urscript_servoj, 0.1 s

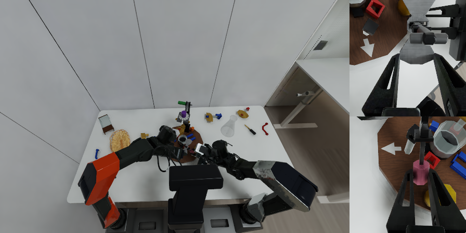R joints 41 89 -31 -29 11 -23, 259 -68 97, 50 71 -49, 86 -45 23, 16. L joints -52 102 -85 33 -11 -29, 231 -9 150, 20 -63 -75, -50 -73 47, 37. Camera -75 21 831, 62 0 -79, -3 -100 -2
servoj([0.7201, 1.5568, -0.5442, -0.5148, 0.1984, -0.4084]) # right
rq_move(212) # right
servoj([-0.9052, 1.7864, -1.4795, 0.5674, -0.1969, -0.5088]) # left
rq_move(152) # left

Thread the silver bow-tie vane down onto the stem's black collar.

rq_move(255) # right
servoj([-0.9145, 1.7986, -1.4528, 0.5330, -0.1909, -0.5159]) # left
rq_move(255) # left
